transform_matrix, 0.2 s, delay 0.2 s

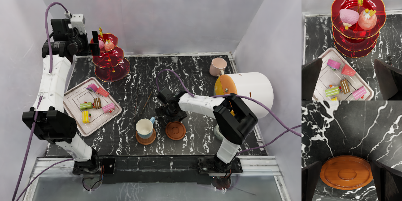R 226 -89 22, 18 7 -98, 40 -92 1, 87. L 471 312 327, 85 -4 -53, -4 -100 1, 94. Camera -125 9 848, 51 2 -86, 0 -100 -2
right matrix: 0.900 0.398 0.179 0.226 0.392 -0.917 0.071 -0.089 0.193 0.006 -0.981 0.022; gripper: 0.087
left matrix: 0.530 -0.043 0.847 0.471 -0.016 -0.999 -0.040 0.312 0.848 0.008 -0.530 0.327; gripper: 0.094

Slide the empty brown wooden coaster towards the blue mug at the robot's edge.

right matrix: 0.898 0.398 0.189 0.241 0.392 -0.917 0.073 -0.092 0.202 0.009 -0.979 0.051; gripper: 0.046
